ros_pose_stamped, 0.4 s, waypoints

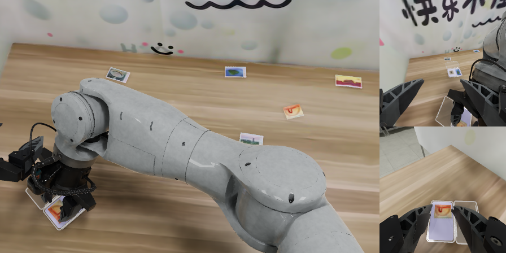R 266 251 39, -44 39 -81, 65 76 1, 44. L 353 298 180, 77 -22 -60, -27 -96 1, 79. Camera 102 -21 801, 42 4 -91, 8 -100 0
right_pose: {position: {x: 0.2663, y: 0.2513, z: 0.0390}, orientation: {x: -0.328, y: -0.893, z: -0.111, w: 0.289}}
right_gripper: {position: 0.0444}
left_pose: {position: {x: 0.3535, y: 0.2977, z: 0.1802}, orientation: {x: 0.886, y: -0.120, z: 0.443, w: 0.065}}
left_gripper: {position: 0.0788}

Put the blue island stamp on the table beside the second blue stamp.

right_pose: {position: {x: 0.3603, y: 0.2091, z: 0.0500}, orientation: {x: -0.515, y: -0.794, z: -0.184, w: 0.264}}
right_gripper: {position: 0.0511}
left_pose: {position: {x: 0.3534, y: 0.2976, z: 0.1800}, orientation: {x: 0.886, y: -0.120, z: 0.444, w: 0.064}}
